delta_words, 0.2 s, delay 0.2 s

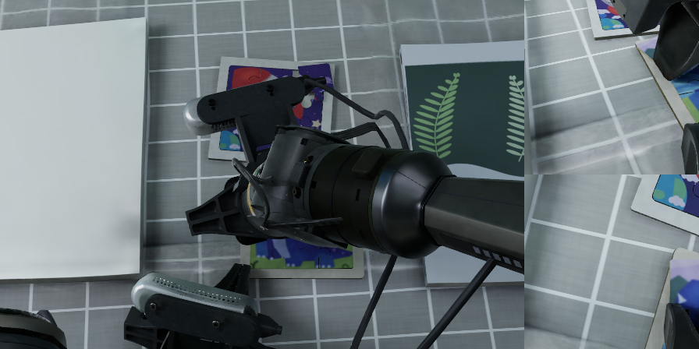R -8 691 303, -11 93 35, 96 1 27, 17. L -30 697 235, 24 42 87, 97 0 -26, 0. Camera 711, -1 90 43, 100 2 0

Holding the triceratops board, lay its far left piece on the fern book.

R right 3 down 4 tipright 1 open 1 L tipaway 0
